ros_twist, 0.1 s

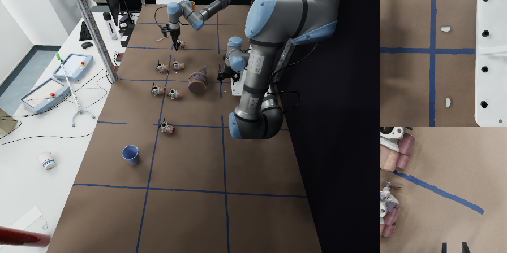R 543 -278 92, 0 -2 -100, 42 -91 1, 21. L 169 103 84, 0 0 -100, -100 0 0, 78. Camera 364 1093 1017, 3 -56 -83, -100 -4 -1

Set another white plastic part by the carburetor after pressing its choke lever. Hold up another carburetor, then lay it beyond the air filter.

right_twist: {linear: {x: -0.051, y: -0.265, z: 0.009}, angular: {x: 0.02, y: 0.01, z: -0.92}}
right_gripper: {position: 0.022}
left_twist: {linear: {x: 0.000, y: 0.000, z: 0.000}, angular: {x: 0.00, y: 0.00, z: 0.00}}
left_gripper: {position: 0.079}
